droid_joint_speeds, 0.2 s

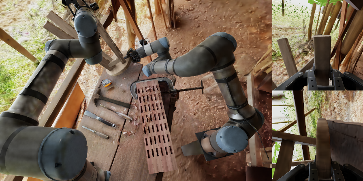R joints -65 -140 -89 9 136 67, 691 -13 110, 17 88 -45, -23 -41 -88, 27. L joints -108 -107 -83 -17 112 -26, 731 134 505, 91 11 -40, 22 -94 25, 33. Camera 3 0 958, 44 -3 -90, -22 -97 -8

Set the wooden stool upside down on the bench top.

[-0.01, 0.01, -0.01, 0.00, 0.02, -0.01, 0.24, 0.00, 0.00, 0.00, -0.01, 0.00, 0.00, 1.00]
